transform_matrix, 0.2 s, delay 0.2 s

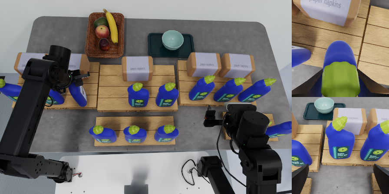R 198 -304 297, 79 -1 -61, -1 -100 0, 88. L 341 252 222, 34 4 -94, 21 -98 3, 35. Camera -7 8 932, 37 -7 -93, -4 -100 6
right matrix: 0.614 -0.012 0.789 0.198 -0.007 -1.000 -0.010 -0.304 0.789 0.001 -0.614 0.297; gripper: 0.088
left matrix: 0.917 0.205 0.341 0.341 0.205 -0.978 0.039 0.252 0.341 0.034 -0.939 0.222; gripper: 0.035

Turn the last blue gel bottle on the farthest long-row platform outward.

right matrix: 0.614 -0.011 0.789 0.198 -0.006 -1.000 -0.009 -0.304 0.789 0.001 -0.614 0.297; gripper: 0.087
left matrix: 0.509 0.837 0.202 0.320 0.781 -0.547 0.300 0.273 0.361 0.005 -0.932 0.222; gripper: 0.000
